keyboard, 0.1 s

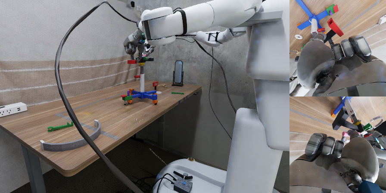R 3 18 1143, -20 89 -42, 87 -4 -49, 13, tips -45 -151 231, -44 -170 230, -20 -142 134, 1 -143 131, 21 -149 123. L -54 53 1012, 0 100 0, -88 0 48, 9, tips -61 156 215, -61 174 217, -32 149 122, -11 151 120, 9 157 112. Camera 329, 0 27 96, 100 0 0

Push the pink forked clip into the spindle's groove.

R> x13 L> x9
